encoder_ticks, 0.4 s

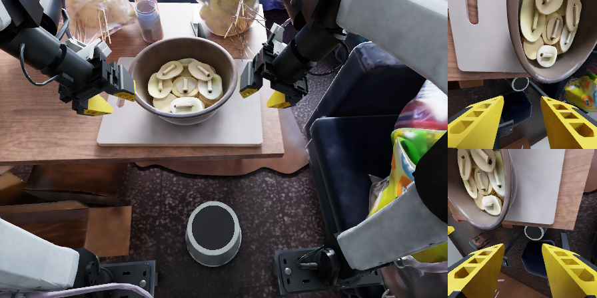R joints 9 99 84 -67 -23 19, 330 -108 592, 6 41 -91, -13 -90 -41, 56. L joints 3 100 85 -73 25 -5, 332 180 591, 7 -41 -91, 13 -90 42, 54. Camera 15 3 983, 45 -7 -89, -8 -100 4
2151,3174,3006,1284,1790,2270,56,2086,3184,3018,1218,2333,1990,54

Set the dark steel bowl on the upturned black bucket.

2151,3313,3204,1249,1790,2199,55,2098,3328,3224,1175,2343,2066,53
